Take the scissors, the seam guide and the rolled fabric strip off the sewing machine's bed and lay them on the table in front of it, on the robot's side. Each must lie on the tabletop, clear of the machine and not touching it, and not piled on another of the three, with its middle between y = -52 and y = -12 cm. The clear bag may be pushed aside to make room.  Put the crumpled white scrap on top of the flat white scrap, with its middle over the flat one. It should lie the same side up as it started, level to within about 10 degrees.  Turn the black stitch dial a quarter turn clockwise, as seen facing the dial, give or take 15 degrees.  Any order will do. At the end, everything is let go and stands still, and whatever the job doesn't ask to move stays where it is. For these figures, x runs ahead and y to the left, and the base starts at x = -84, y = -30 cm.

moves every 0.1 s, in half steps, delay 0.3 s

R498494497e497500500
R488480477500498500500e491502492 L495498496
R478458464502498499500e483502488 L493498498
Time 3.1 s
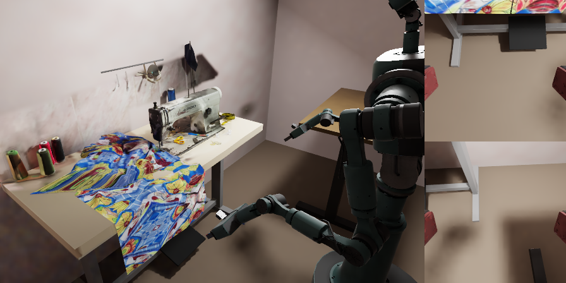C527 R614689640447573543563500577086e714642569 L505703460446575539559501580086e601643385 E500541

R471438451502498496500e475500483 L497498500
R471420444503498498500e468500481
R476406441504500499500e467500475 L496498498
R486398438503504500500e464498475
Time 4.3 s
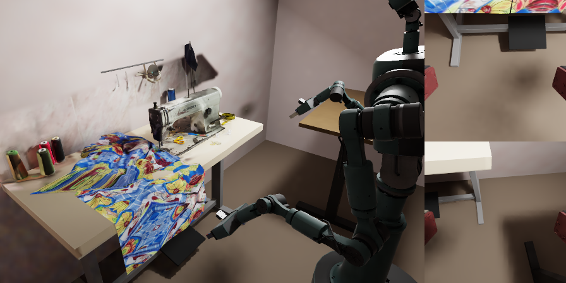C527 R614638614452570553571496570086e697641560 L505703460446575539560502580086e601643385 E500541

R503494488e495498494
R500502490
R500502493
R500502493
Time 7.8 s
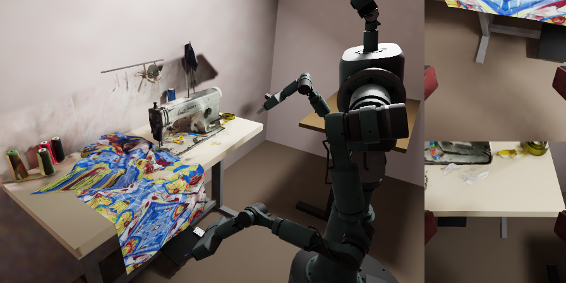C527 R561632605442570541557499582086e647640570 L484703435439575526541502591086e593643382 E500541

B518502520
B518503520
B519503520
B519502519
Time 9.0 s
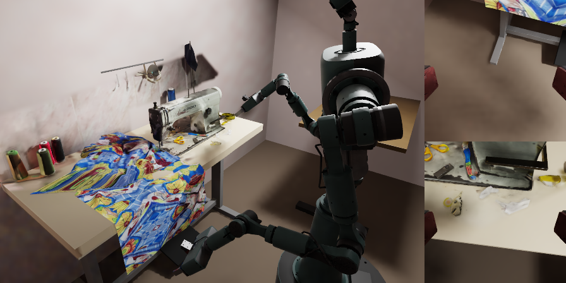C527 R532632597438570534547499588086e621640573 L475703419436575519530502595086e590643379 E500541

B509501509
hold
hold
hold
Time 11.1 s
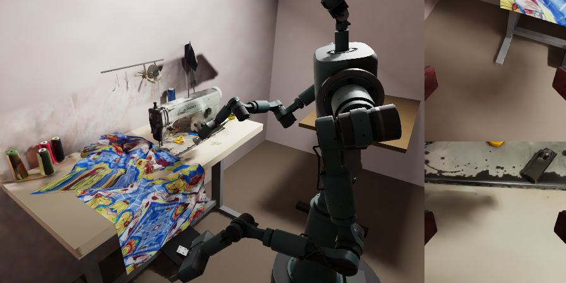C527 R484659567452581535558500581086e578619583 L473703414436575516526502596086e589643379 E500541

R477502568503528503500e473466507
R486496554503522503500e481474505
R492496531501514504500e488484503
R497498511e496494501
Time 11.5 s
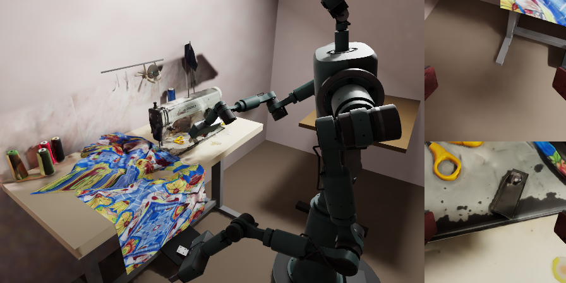C527 R478663583461579547577499564086e571611585 L473703414436575516526502596086e589643379 E500541

hold
hold
hold
hold
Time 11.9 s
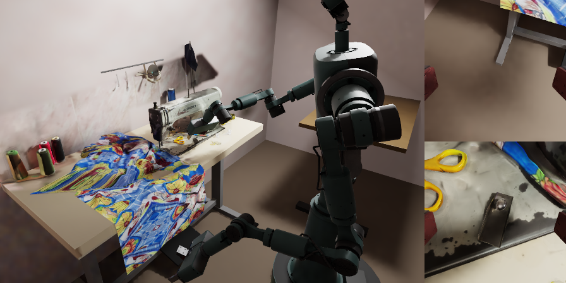C527 R477662587463578550581501559086e569608585 L473703414436575516526502596086e589643379 E500541

R498502501500500500461
R499504502500500500461
R501504502500500500476
R499504502500500500493
R497506503500502500500e505508480
R497512505e505510474
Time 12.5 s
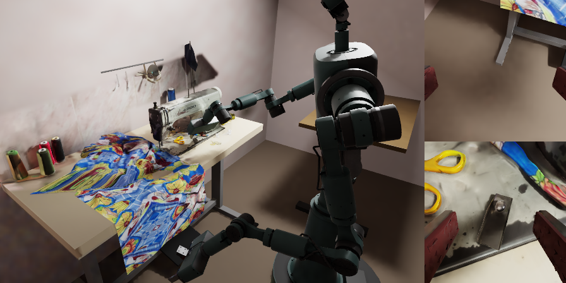C527 R477662588463578550581501559052e569608585 L473703414436575516526502596086e589643379 E500541

R499518504499504498500
R497518505
R497510503
R499510502
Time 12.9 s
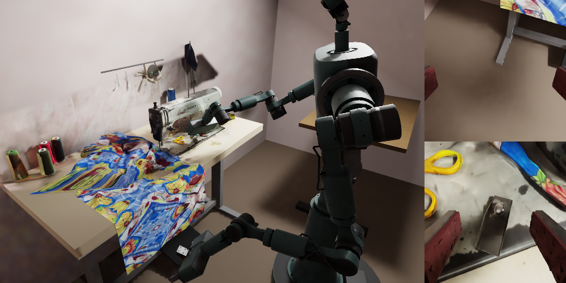C527 R477665589465578551582500557049e569609582 L473703414436575516526502596086e589643379 E500541

R497512505
R497508503500502500500
R499508502e503506482
R499510502e506510484
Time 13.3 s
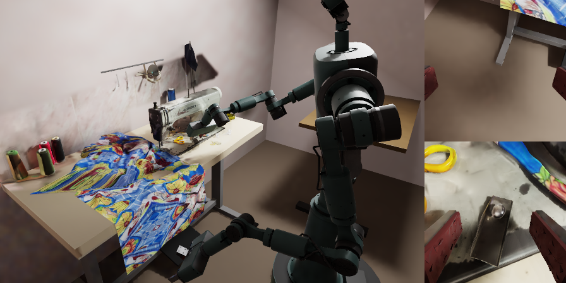C527 R476667590465578551582500557049e569609581 L473703414436575516526502596086e589643379 E500541

R498508501
R500504500500500500461
R500502500500500500461
R500502500500500500477
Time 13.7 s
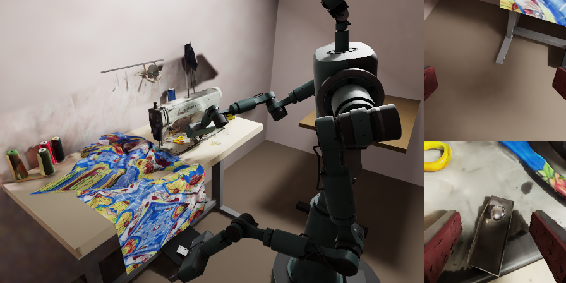C527 R475669591465579551583500556049e570610579 L473703414436575516526502596086e589643379 E500541

R500500500500500500485
R500500500500500500485
R500500500500500500485
R500492500
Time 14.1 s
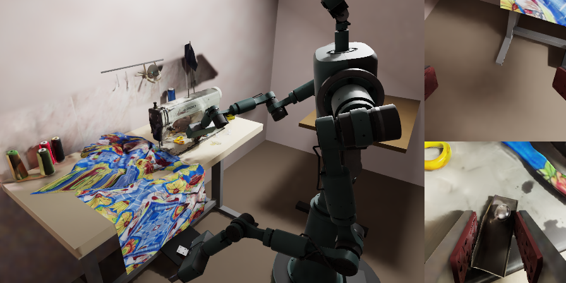C527 R475669591465579551583500556026e570610578 L473703414436575516526502596086e589643379 E500541

R500484500
R501478498
R501476496
R499486498
hold
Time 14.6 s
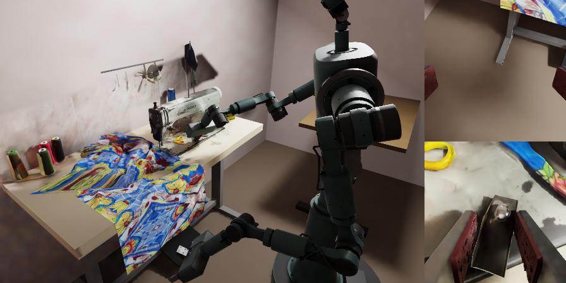C527 R476667590465579551583500556026e569610579 L473703414436575516526502596086e589643379 E500541

hold
hold
R511502493
R519502486
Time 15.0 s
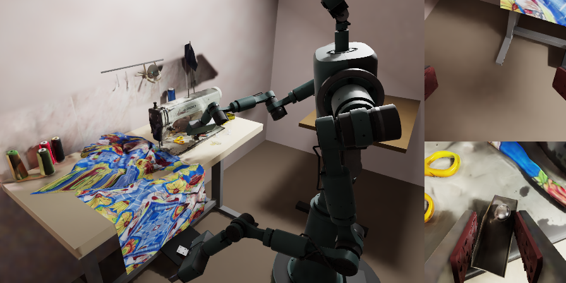C527 R475665590465579551583500556026e570610579 L473703414436575516526502596086e589643379 E500541

R520502484
R520504484
R520504484
R520502484
R520502484e519522486
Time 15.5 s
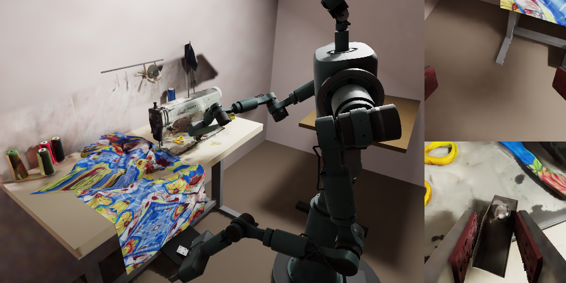C527 R479665586465579551583500556026e572612580 L473703414436575516526502596086e589643379 E500541

R520504484e519522485
R520504484
R520502482
R520504484
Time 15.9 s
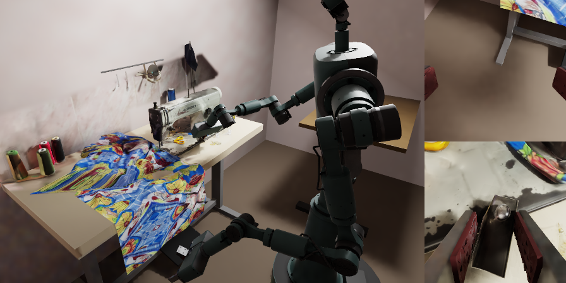C527 R484666583466579551583500556026e575616579 L473703414436575516526502596086e589643379 E500541

R519506485
R512504491
R505510496
R503516497
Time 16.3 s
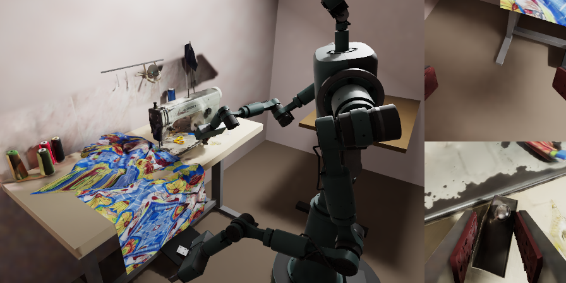C527 R488666580466579551583500556026e577619578 L473703414436575516526502596086e589643379 E500541

R503512497e511510487
R501510498e511510487
R501514498
R500508500500500500514
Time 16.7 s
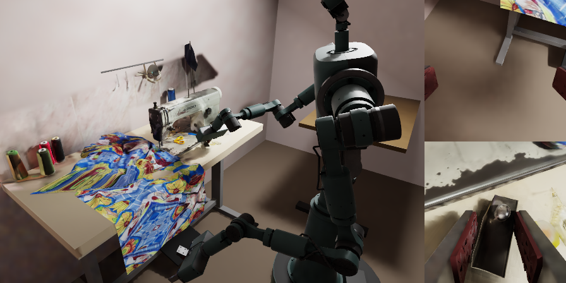C527 R489668579465578551583500556026e579620577 L473703414436575516526502596086e589643379 E500541

R500502500500500500512
hold
hold
hold
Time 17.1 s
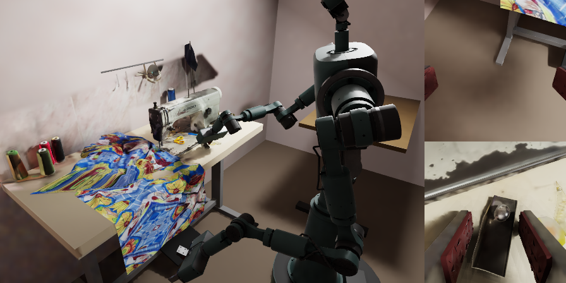C527 R490671579466579551583500556038e580621575 L473703414436575516526502596086e589643379 E500541

hold
R500490500
R500482500
R500478500
R500476500
R500476500500500500509
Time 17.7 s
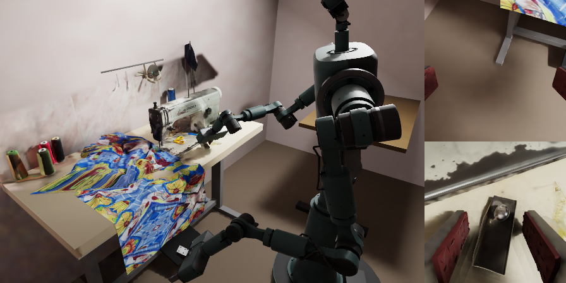C527 R490669579466579551583500556038e579621576 L473703414436575516526502596086e589643379 E500541

R498476501500500500509
R498488501
Re504504493
hold
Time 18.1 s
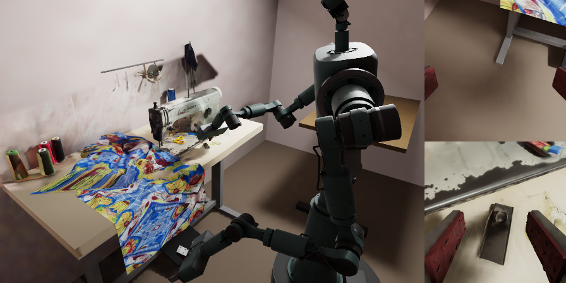C527 R489663579465579551583500556046e579620576 L473703414436575516526502596086e589643379 E500541

hold
hold
hold
R494500502501498502500e502502501
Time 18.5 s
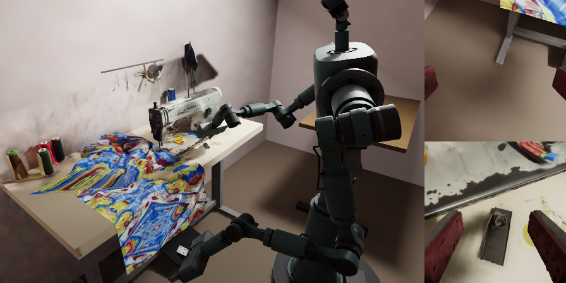C527 R489663579465579551583500556046e578620575 L473703414436575516526502596086e589643379 E500541

R479502506502490506500e505504511
R458506512503480510500e508508523
R443508518506472513500e510510530
R434506518509466516500e514512538
R432504517509462518500e515512541
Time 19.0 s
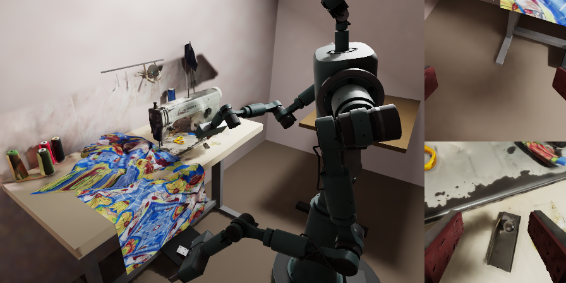C527 R484664580458577549578503563046e579621578 L473703414436575516526502596086e589643379 E500541

R433500512511458518500e518512545
R442498508513456517500e520510544
R451496501513458517500e520510542
R462498498512462515500e519506538
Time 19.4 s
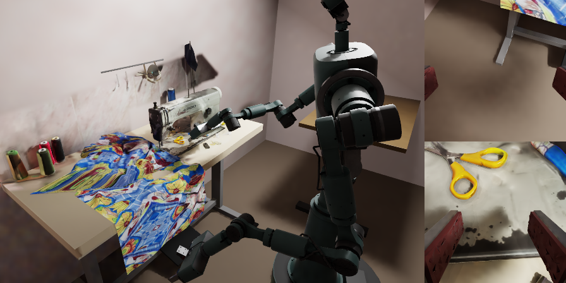C527 R469664583436566538555506583046e582623586 L473703414436575516526502596086e589643379 E500541

R474498495511468511500e517506531
R484498494511476509500e513504523
R491498496506486507500e508502514
Re504500505
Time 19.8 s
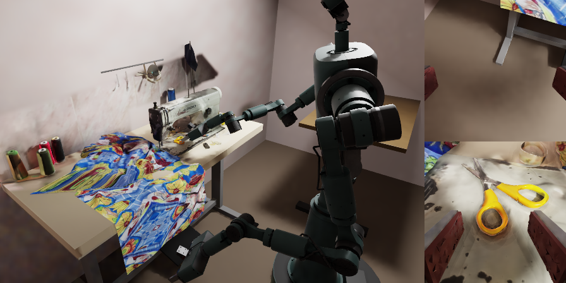C527 R460664582420555522528502596046e586624594 L473703414436575516526502596086e589643379 E500541

hold
hold
hold
hold
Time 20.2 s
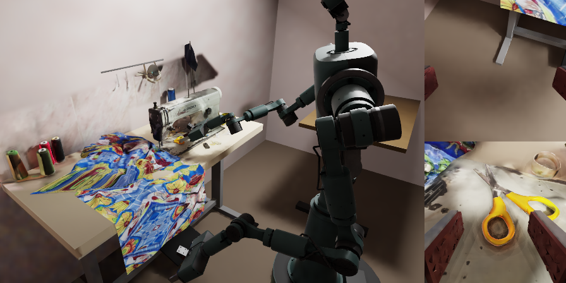C527 R459663581417553519522500598046e587625596 L473703414436575516526502596086e589643379 E500541

R496508501500502500500
R493516504
R491518507502504499500
R492518502
R492516500
R492514502
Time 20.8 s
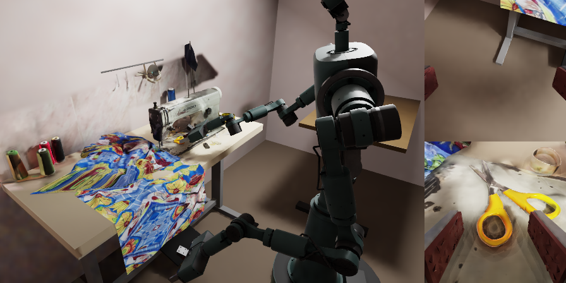C527 R458667583418553521524499597046e587625595 L473703414436575516526502596086e589643379 E500541

R496506501
R500500500500500500472
R500500500500500500472
R500500500500500500486
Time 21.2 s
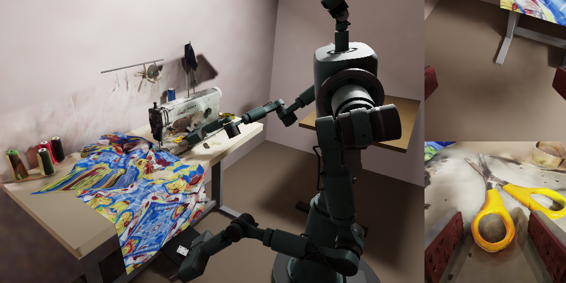C527 R457669583417552521524499597046e586624593 L473703414436575516526502596086e589643379 E500541

R500500500500500500488
R500500500500500500488
R500500500500500500488
R499492498
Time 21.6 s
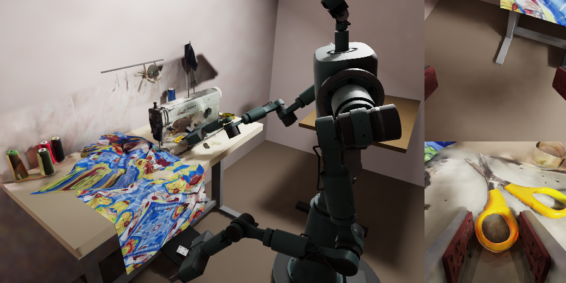C527 R457669583417552521524499597031e585624593 L473703414436575516526502596086e589643379 E500541

R500484500
R502478499
R503476497
R508476498
R514478498
R508488500e509508495
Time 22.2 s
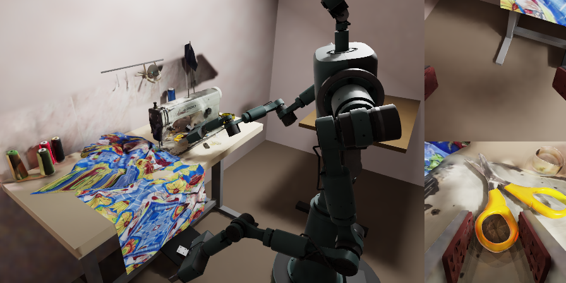C527 R457665582417553521524499597031e586624594 L473703414436575516526502596086e589643379 E500541

Re506506490
hold
hold
hold
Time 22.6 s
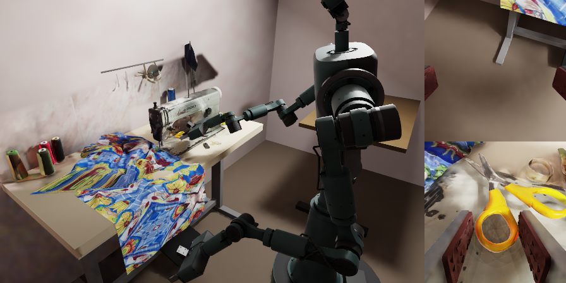C527 R459662583418553521524500597031e587625595 L473703414436575516526502596086e589643379 E500541

hold
R514504484e507506496
R552514446503500497490e528522490
R597520407505498496490e552536484
R628516384e569544481
R639506387498500501490e573540478
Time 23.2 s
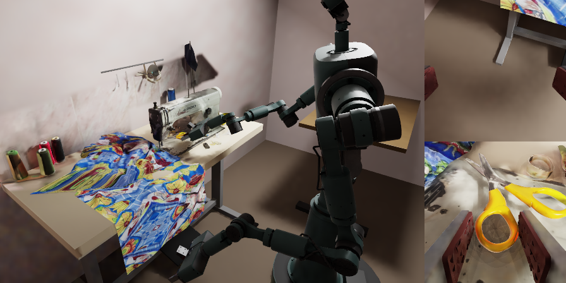C527 R464663578418553522524498597031e591628593 L473703414436575516526502596086e589643379 E500541

R627496409494502502490e566532482
R583494446e542518488
R532498479e517506495
R505498496
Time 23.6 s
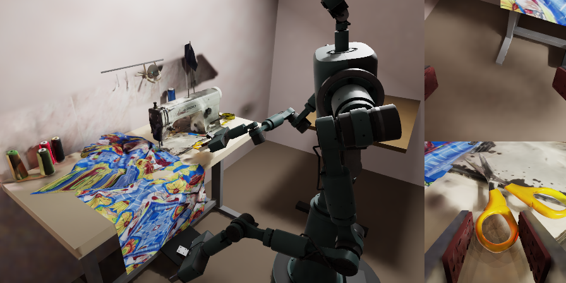C527 R492665553418553521524499597031e602635589 L473703414436575516526502596086e589643379 E500541

hold
hold
hold
R500510500
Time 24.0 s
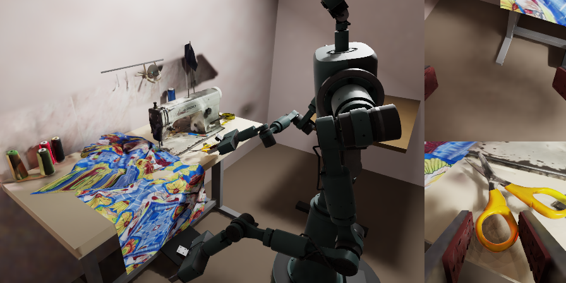C527 R496664551418553521524499597031e606637588 L473703414436575516526502596086e589643379 E500541

R501520502
R501522502
R499520502
R500512500
R500508500
R500512500
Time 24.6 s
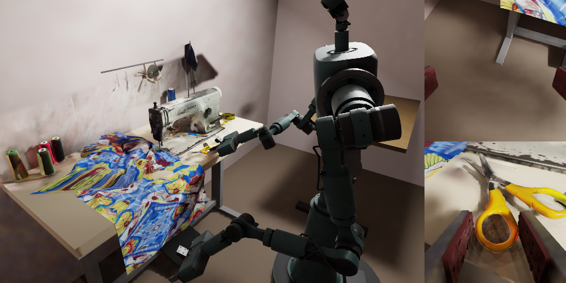C527 R495668551418553521524500597031e607637588 L473703414436575516526502596086e589643379 E500541

R501510502500500500514
R501502502500500500513
R500500500500500500505
hold
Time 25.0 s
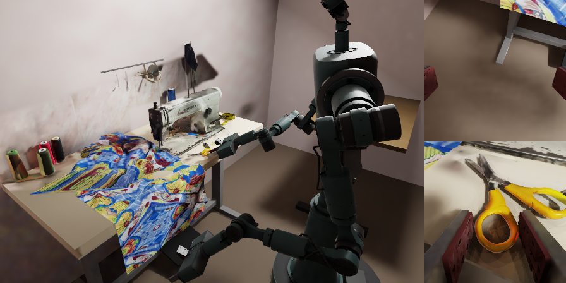C527 R495670552418553521524499597038e607637588 L473703414436575516526502596086e589643379 E500541

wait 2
R500490500
R500482500
R499478498
R500474500
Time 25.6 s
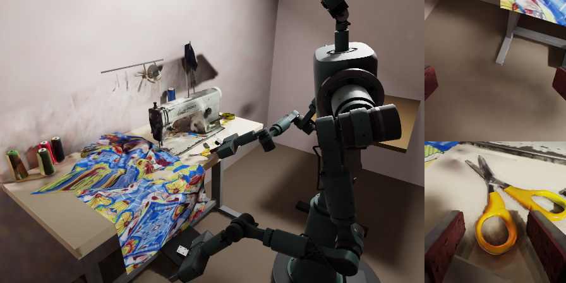C527 R496669552418553521524499597044e607637588 L473703414436575516526502596086e589643379 E500541

R500474500498500501483
R498478501498500501483
R498488501500500500493
hold
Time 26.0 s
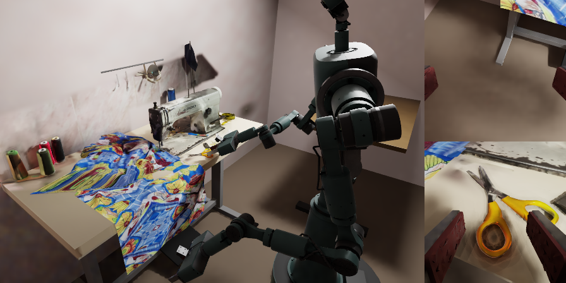C527 R496664552418553521524500597034e607637589 L473703414436575516526502596086e589643379 E500541

hold
hold
R493504529501502504500e507500517
R475510604504510514500e519498555
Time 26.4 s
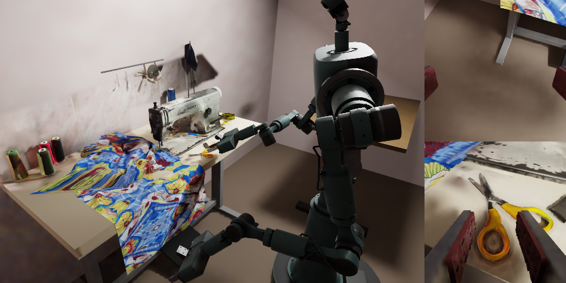C527 R495663552418553521524500597028e607636591 L473703414436575516526502596086e589643379 E500541

R463514684506516523500e532490593
R469508720509516525500e541482611
R483500699510510520500e541476599
R494498632508504512500e530482564
R500500554505502503500e511492526
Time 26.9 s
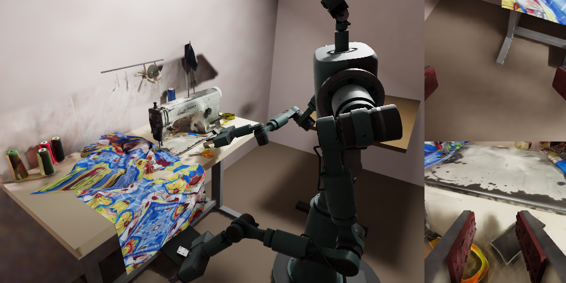C527 R489664584413540529533502594028e611635603 L473703413435575516526502597086e589643378 E500541

R500500506
hold
hold
hold
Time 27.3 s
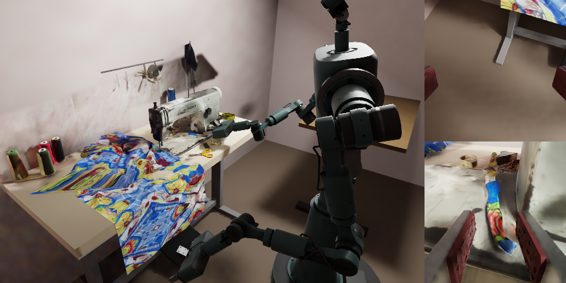C527 R489664603412534534536500593028e616632614 L473703414436575516526502596086e589643379 E500541

hold
R492506502
R483514507
R489510505
R488508503
R485512506
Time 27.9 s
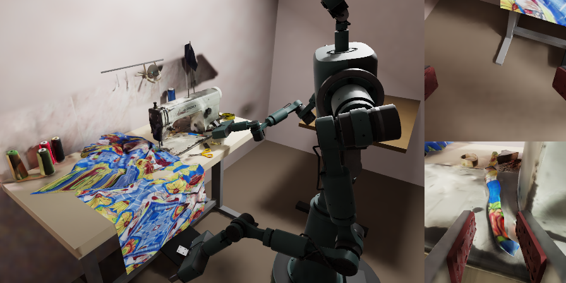C527 R487666603412534534536500593028e615632614 L473703414436575516526502596086e589643379 E500541

R485512506
R485512504
R492506502500500500472
R498500501500500500472
